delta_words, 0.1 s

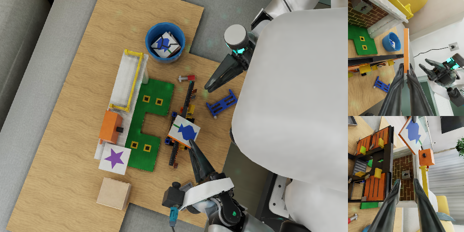R 78 749 201, -73 23 -64, -40 -91 12, 17. L 32 740 78, -37 21 91, 37 -86 35, 6. Camera 955, 0 98 18, 100 0 0

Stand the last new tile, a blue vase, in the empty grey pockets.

R open 1 L right 2 down 2 away 1 ccw 1 tipright 2 close 6
